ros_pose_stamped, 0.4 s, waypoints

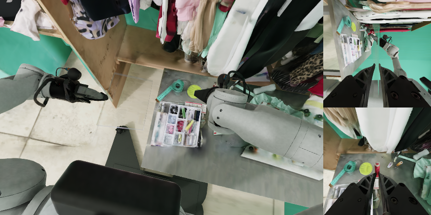R 433 -164 118, 58 0 -82, 0 -100 0, 10. L 291 194 201, 3 -100 -7, 0 -7 100, 14. Camera 105 -40 767, 32 7 -94, 23 -97 0
right_pose: {position: {x: 0.4333, y: -0.1638, z: 0.1185}, orientation: {x: 0.953, y: 0.002, z: 0.302, w: 0.001}}
right_gripper: {position: 0.0104}
left_pose: {position: {x: 0.2907, y: 0.1936, z: 0.2009}, orientation: {x: 0.731, y: 0.011, z: 0.011, w: 0.682}}
left_gripper: {position: 0.0144}

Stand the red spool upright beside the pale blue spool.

right_pose: {position: {x: 0.4536, y: -0.1647, z: 0.0635}, orientation: {x: 0.935, y: -0.005, z: 0.354, w: -0.025}}
right_gripper: {position: 0.0060}
left_pose: {position: {x: 0.2906, y: 0.1934, z: 0.2008}, orientation: {x: 0.731, y: 0.011, z: 0.011, w: 0.682}}
left_gripper: {position: 0.0000}
